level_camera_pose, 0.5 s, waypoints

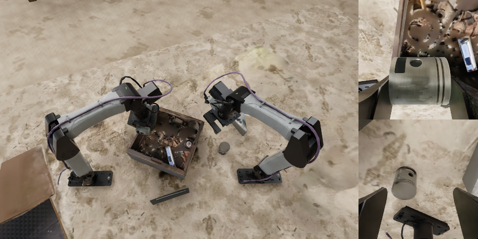R 195 792 370, -11 98 13, 80 1 61, 87. L -164 752 351, 3 98 17, 99 0 -17, 64. Camera 919, -1 89 46, 100 1 0
R549698343489598513580501561087 L459688338503598517599500483064

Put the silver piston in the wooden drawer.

R566702351489594531595501530087 L469687318509597521593499463043
